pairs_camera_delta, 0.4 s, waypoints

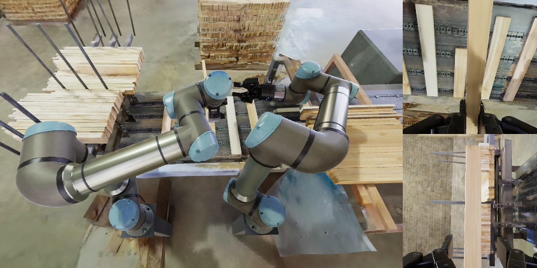R 157 -208 844, -99 -12 10, 2 52 85, 56. L 36 -124 794, -3 3 100, -100 8 -3, 13. Camera 1041, -2 -53 -85

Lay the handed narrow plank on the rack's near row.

R: position x=+166 y=+21 z=-17 rotation rx=+0.4 ry=+8.4 rz=+13.4 grip=-1 | L: position x=-132 y=+11 z=-19 rotation rx=-0.4 ry=-15.2 rz=-25.1 grip=-13
